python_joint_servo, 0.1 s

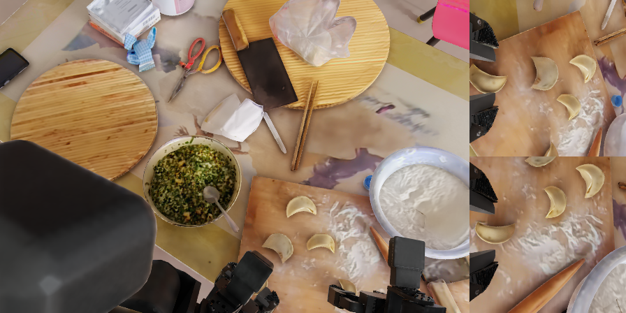R joints 43 -55 -19 -128 -78 55 -17, 243 -328 73, 31 21 -93, 16 -97 -17, 47. L joints 0 8 -64 -112 50 46 69, 213 -143 70, 52 -22 -82, -39 -92 0, 42. Camera 52 -149 995, 40 11 -91, 28 -96 0
right.servo_j([0.752, -0.969, -0.328, -2.227, -1.361, 0.966, -0.304])
right.gripper.move(0.047)
left.servo_j([0.000, 0.137, -1.118, -1.954, 0.876, 0.808, 1.204])
left.gripper.move(0.042)

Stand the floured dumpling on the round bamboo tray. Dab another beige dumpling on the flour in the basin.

right.servo_j([0.735, -0.972, -0.284, -2.210, -1.328, 0.947, -0.287])
right.gripper.move(0.043)
left.servo_j([-0.010, 0.149, -1.127, -1.934, 0.866, 0.795, 1.171])
left.gripper.move(0.037)
